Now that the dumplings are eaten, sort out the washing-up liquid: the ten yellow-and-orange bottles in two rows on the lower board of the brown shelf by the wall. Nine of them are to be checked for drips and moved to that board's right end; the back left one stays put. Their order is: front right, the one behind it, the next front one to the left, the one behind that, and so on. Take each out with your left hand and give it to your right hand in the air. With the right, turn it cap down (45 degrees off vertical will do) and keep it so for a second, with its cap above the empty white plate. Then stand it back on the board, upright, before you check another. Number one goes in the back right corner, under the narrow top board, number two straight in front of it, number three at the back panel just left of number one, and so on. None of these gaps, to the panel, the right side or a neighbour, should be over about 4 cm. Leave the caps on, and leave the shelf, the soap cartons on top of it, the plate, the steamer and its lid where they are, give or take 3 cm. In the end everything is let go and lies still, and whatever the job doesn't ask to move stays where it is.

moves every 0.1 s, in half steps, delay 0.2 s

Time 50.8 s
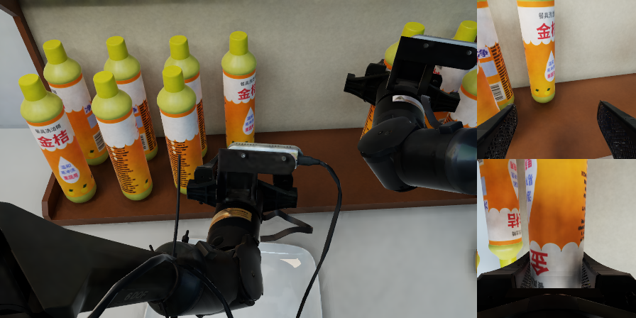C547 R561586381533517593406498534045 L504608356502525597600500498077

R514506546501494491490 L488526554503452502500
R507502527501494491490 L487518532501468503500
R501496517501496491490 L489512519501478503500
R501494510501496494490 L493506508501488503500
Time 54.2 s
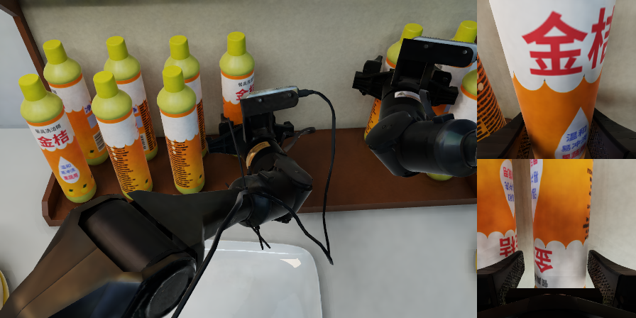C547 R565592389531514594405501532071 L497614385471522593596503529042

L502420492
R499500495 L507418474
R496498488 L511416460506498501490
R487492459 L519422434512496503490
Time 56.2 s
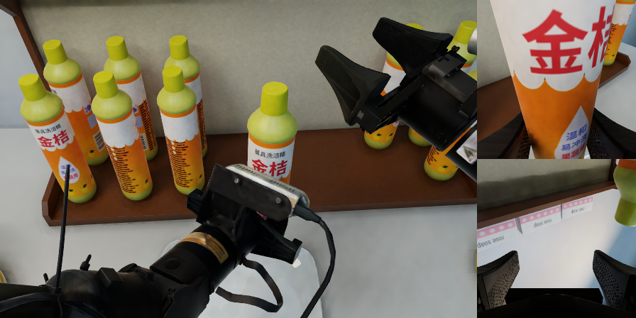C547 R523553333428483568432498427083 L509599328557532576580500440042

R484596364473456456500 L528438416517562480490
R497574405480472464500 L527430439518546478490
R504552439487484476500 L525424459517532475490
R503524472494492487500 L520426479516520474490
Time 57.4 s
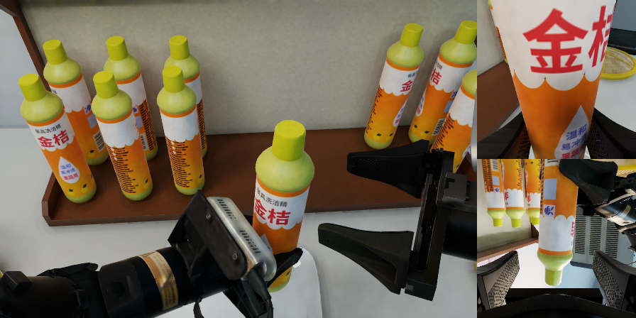C547 R520570306411517542457499410083 L512596311583527548550499414042

L505482503506500494490
L502492504
hold
hold
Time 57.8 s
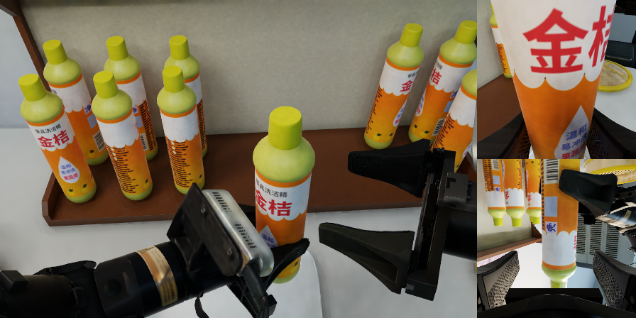C547 R520570306411517542457499410083 L513592312585521549550499413042

hold
hold
R495500504
R490500505
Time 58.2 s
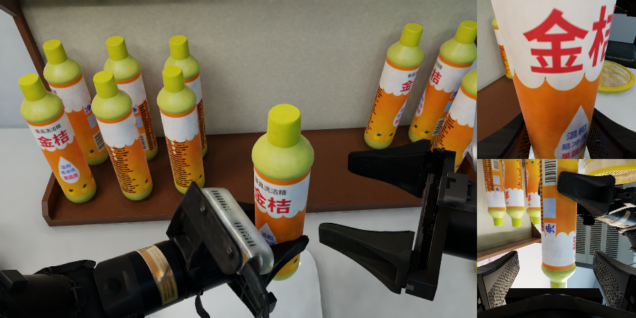C547 R520570306411517542457499410083 L513592312585521549550500414042

R464498518
R440496529
R427494540
R424492545
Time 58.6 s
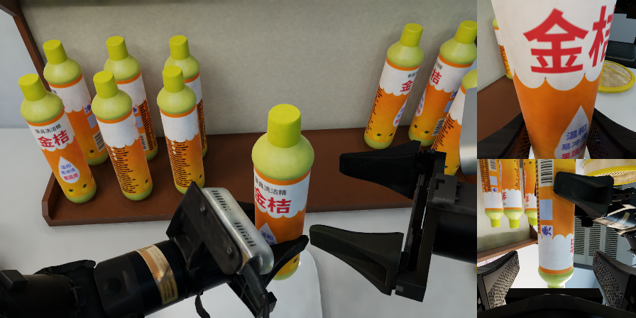C547 R515571306411518541458499409083 L513592312584521549550500414042

R443494536
R462496524
R480496514500500500460
R488496509500498500460
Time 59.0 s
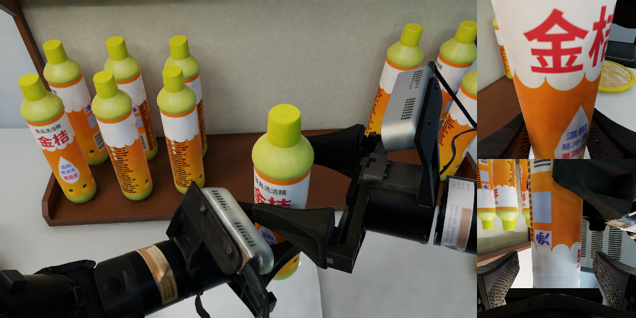C547 R506571312411518542457499410083 L513592312584521549550500414042

R493496508502498501460
R494496506499498502460
R495498504499498502460
R493498503499498502460
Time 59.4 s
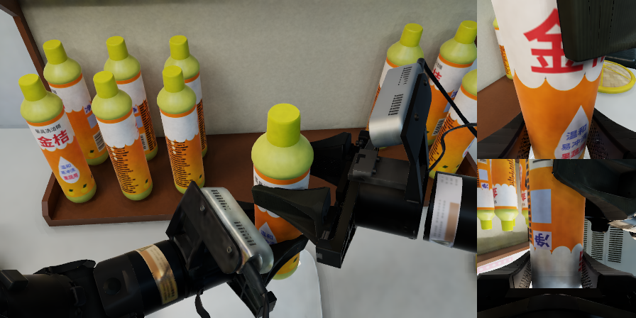C547 R505570312411518542457499410046 L512592312584521549551500414042

R495498501502498501460
R495498501501500503460
hold
L502500497
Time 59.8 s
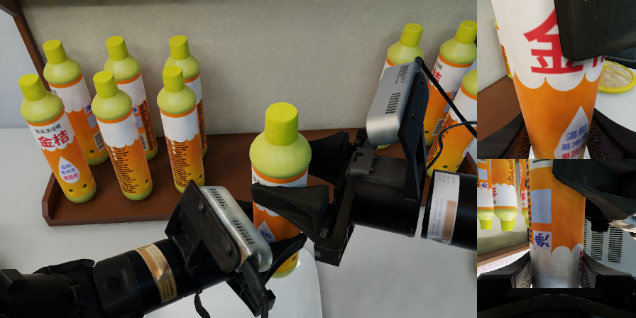C547 R504570312411518542458499409045 L512592313584521550551500414042

L502500497500502500536
L503500495500502500536
L503502495499502502529
R502482497 L494524499493500508509
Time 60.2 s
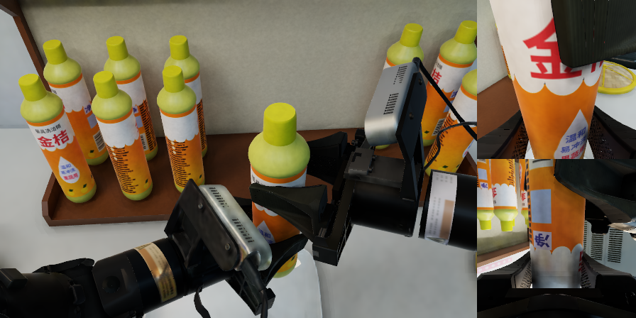C547 R504573313411520542457498410045 L513588313586516549550500413068

R499466495508496507490 L487540502490496513500
R497466493508496507490 L486538503491496511500
R497470493506496506490 L489532503492496509500
R497476493504496505490 L490526501493498508500
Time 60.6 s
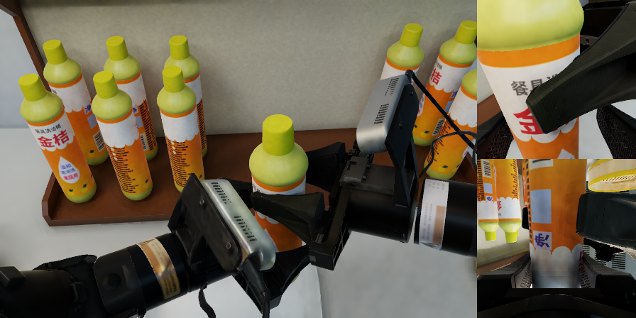C547 R505574313412521542456498410045 L514587312586516548549501413076

R498484496 L493518500495498504500
R499494497 L480510490
L468502483
R500502500504500498490 L443492470
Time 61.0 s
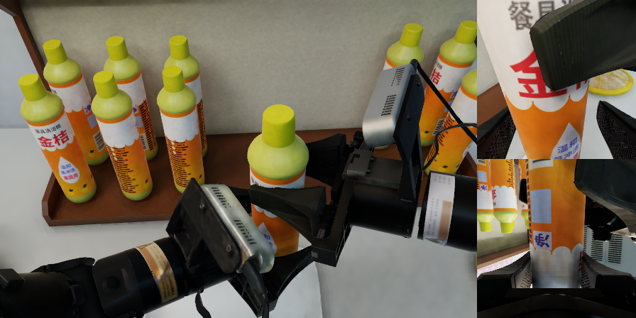C547 R504571312411518541458499409045 L512591312585521549550500413076

R499500502508500495490 L426480460502500497500
R496500500530496485490 L414484469501488498500
R494498499550494476490 L409492484500478500500
R490498497578488463490 L398508518498458503500
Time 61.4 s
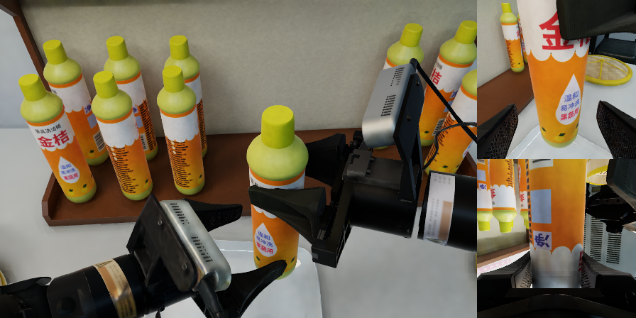C547 R504571312411518541459503409045 L500591307583523551553499415076

R489496495595486455490 L390522543496444507500
R489496495611484448490 L387528555495436509500
R489498498618484445490 L388528561495436509500
R495498501620484444490 L413518548497450505500
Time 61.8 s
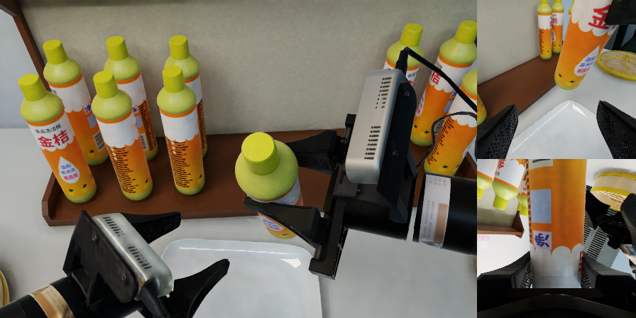C547 R502570311410518540475553419045 L483595311565528570573499432076

R498500503621484443490 L438510533498464503500
R500500504621484443490 L466504517499480502500
R501500503621482443490 L483500508502490501500
R501500503624482442490 L493498503
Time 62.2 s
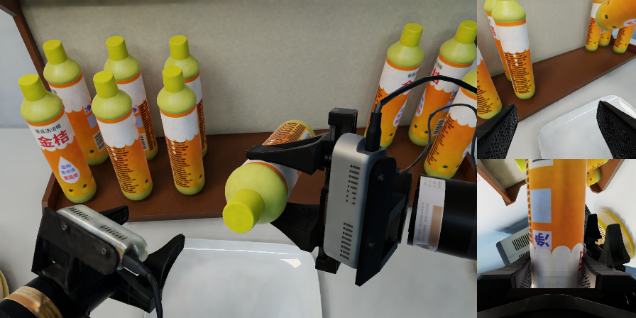C547 R501570310411519541506595469045 L471598317546531583587500451076

R501500503624482442490 L496496502
R501500503622482441490 L499496502
R501500503619482443490 L501494503
R501502503603484450490 L502494501
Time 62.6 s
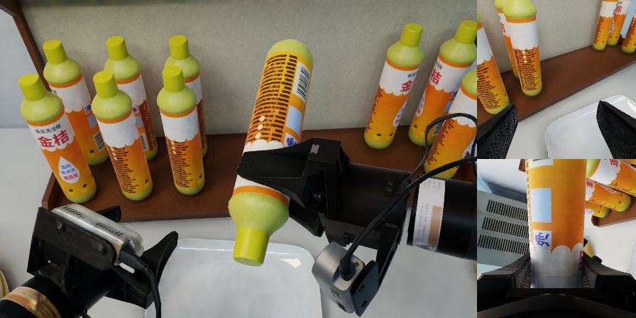C547 R501570311411518542537583543045 L470598318545532584588500453076

R501502503590486456490 L502496501
R501502503561492469490 L502496501
R501502503537496481490
R501502503518498490490
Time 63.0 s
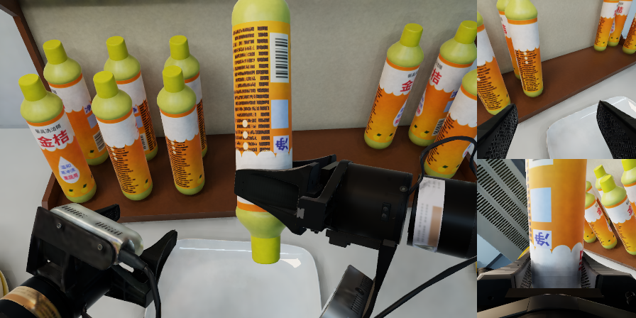C547 R501570311411518542545547576045 L470598318544531584588500453076

R501504503509500494490
R501504503506500494490
R502502504505500496490
R502502504505502496490
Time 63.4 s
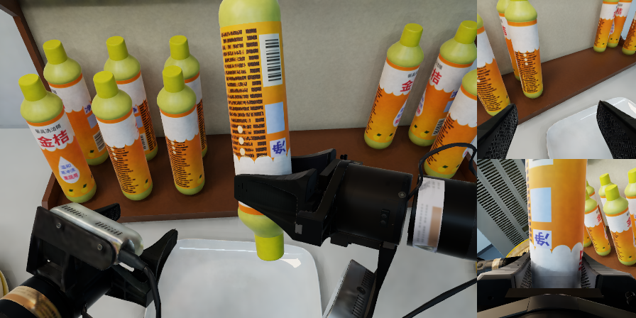C547 R501570311411518541545544578045 L470598318545530584588500453076

hold
hold
hold
hold
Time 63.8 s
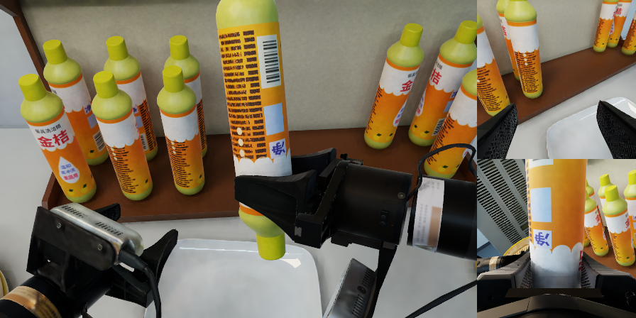C547 R501570311411519542546541579045 L470598318545530584588500453076

hold
hold
hold
hold
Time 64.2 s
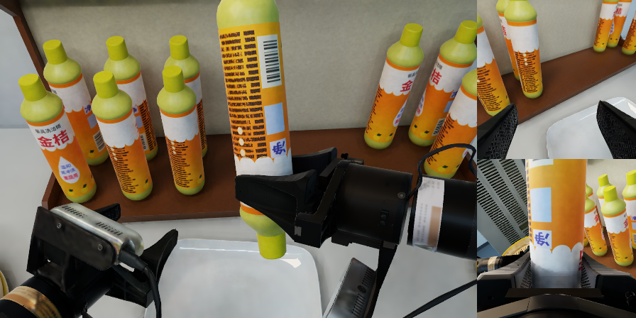C547 R501570311411519542546541579045 L470598318545531584588500453076

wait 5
R500500500496500502490
R500500500492500505490
R502496508472508518490
R502492515452514532490
R510484537425524555490
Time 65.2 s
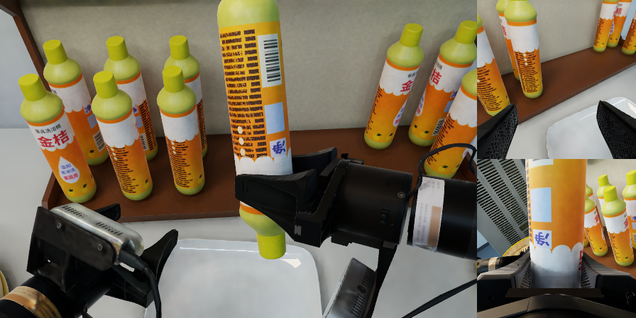C547 R501570311412518543546544577045 L470598318545531584588500453076

R517480553407532572490
R531480573399538589490
R545480588399544598490
R563488597403546602490
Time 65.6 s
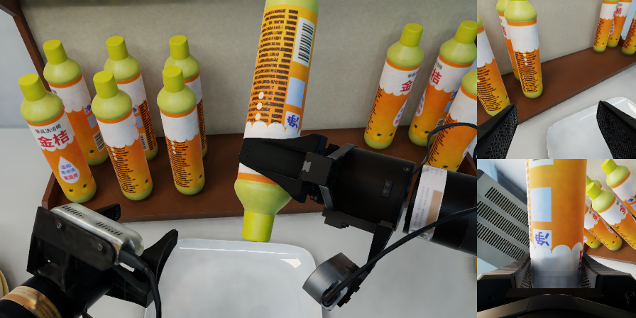C547 R503566318416509553533586538045 L470598318545531584588500453076

R575494597408546605490
R590504594416548611490
R598510592424550613490
R611520586432554616490 L501502505500498500493
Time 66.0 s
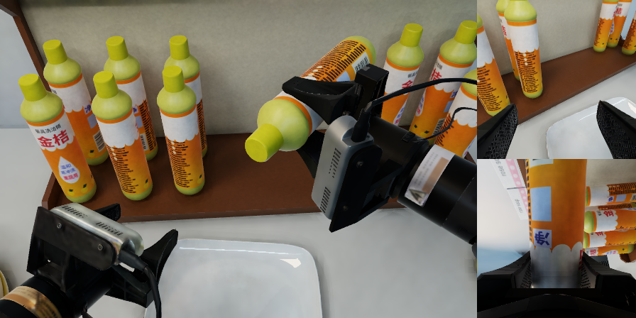C547 R514565334434501575480596481045 L470598318545531584588500453076

R622526581439556615490 L502504508500494500493
R633538569449560614490 L509510531501478498500
R641548560458564612490 L516514554504464498500
R643558549468566595490 L521520585508444498500
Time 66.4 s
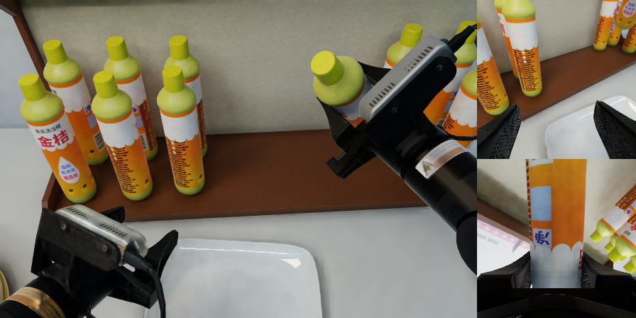C547 R532570347464502593419550468045 L472600318543532584589500455070

R645566543475566576490 L524524603511430497500
R625562545482556545490 L521530604511428497500
R603554553489544522490 L516534596511432497500
R567532564498526508490 L508532572511452497500
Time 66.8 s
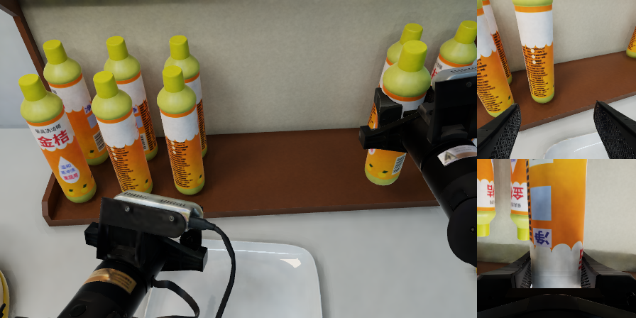C547 R556583356503515599400502503045 L477607335508529595600502491070

R542518570503512499490 L503528553510470499500
R524506561505504499490 L499518532508486498500
R513502552507500497490 L500510523507494497500
R504502533505498496490 L500502516505496496500
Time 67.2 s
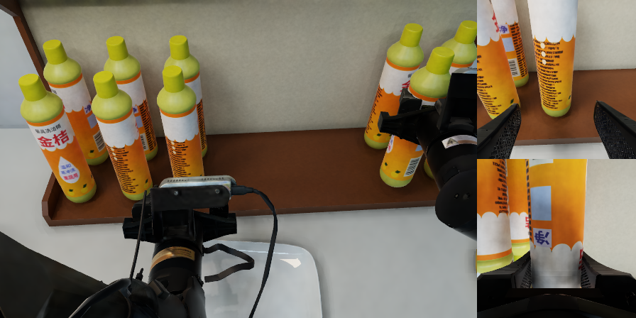C547 R564587365513517598401499513045 L478613343492525596600503507070

R500502519503496495490 L502496513505498496500
R499500509502496497490 L503492511505500496500
R500498507 L502490508503500495500
R500496507 L502490508503500495500
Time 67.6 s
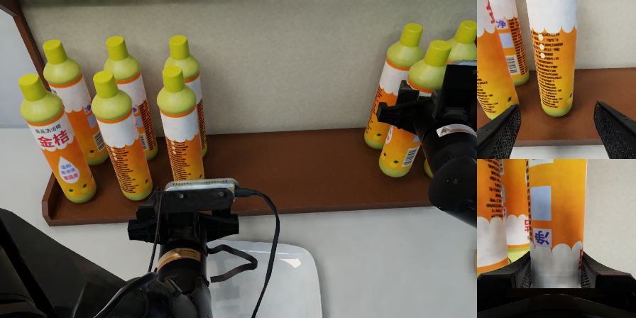C547 R564588369513517598401499513045 L478615344491524597600504509070

R501496505505498496490 L502490508
R500496504 L503490507
R501496503 L502494504
R503494502 L502496501
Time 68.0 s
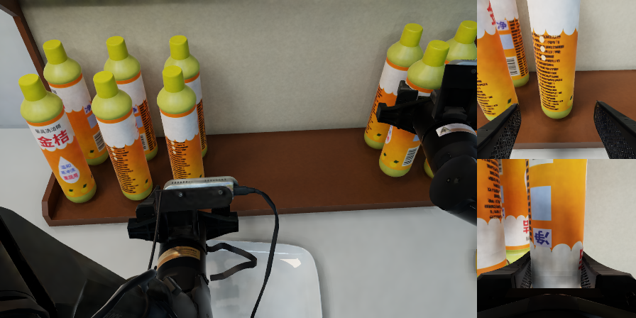C547 R564588369511517598401501511045 L478614345491523597600502509070

R504492500
R503494499
hold
hold
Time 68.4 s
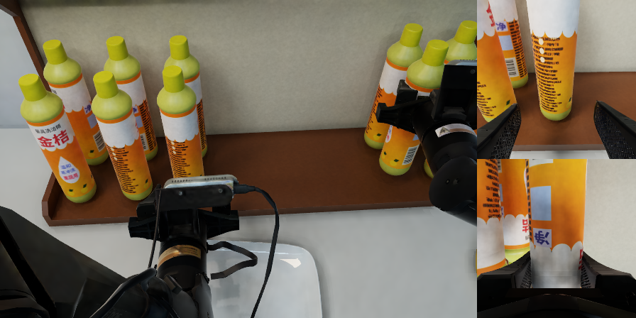C547 R564588369512515598401501512045 L478614345491523597600502509070

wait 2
R500502500 L500498507
R501504498 L500498512
R500516496 L496498537
R501528494 L494502560
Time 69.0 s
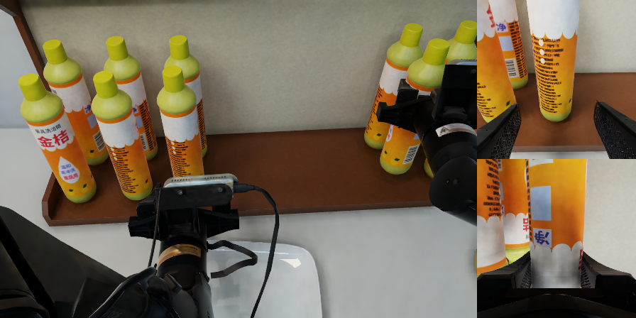C547 R564587369512515598401501512045 L478613346491522597600501509070

R501538491497498501490 L493508577
R499544490 L493516585495502504500
R500536493 L497520566494504506500
R501526494 L500520547494504506500
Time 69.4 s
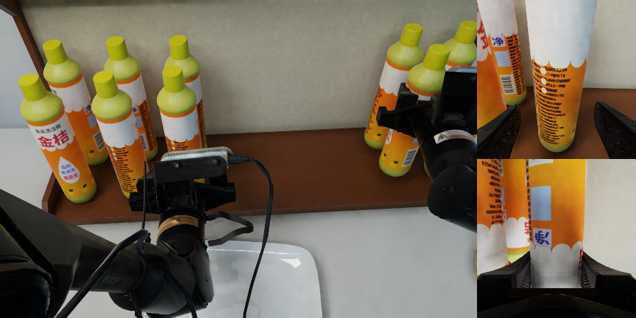C547 R565591369512514598401500512045 L477611358490520597599498510070

R503516495 L501522522494504506500
R503512495 L502520508492502505500
R502512497497500498527 L502520501493502503460
R502512497497500498527 L503520499495502504460
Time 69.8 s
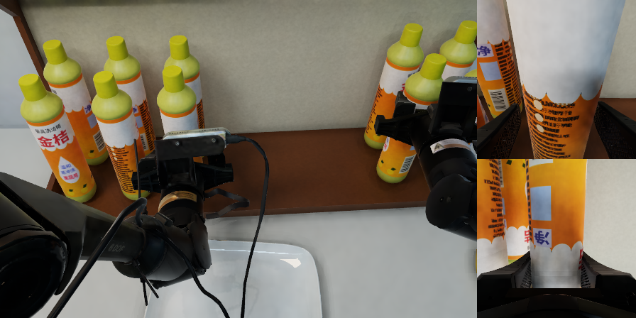C547 R564592368511514598401499511045 L476611364491521597600499509070

R502512497497500498521 L501518498495500504460
R500534493487498499500 L501518498495500504460
R499544495484498500500 L501518498495500504460
R499542495484498500500 L501516498496500502460
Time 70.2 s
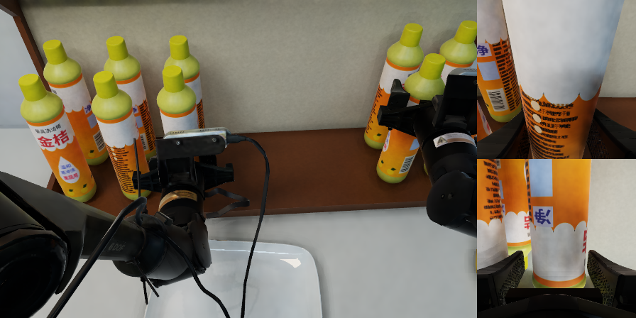C547 R565588369512508599401499512070 L477611364492521597600499509043

R499536495487498499500 L499516497495500501460
R500526488491500499500 L499508497
R500514484 L500500496
R495502457 L501478491
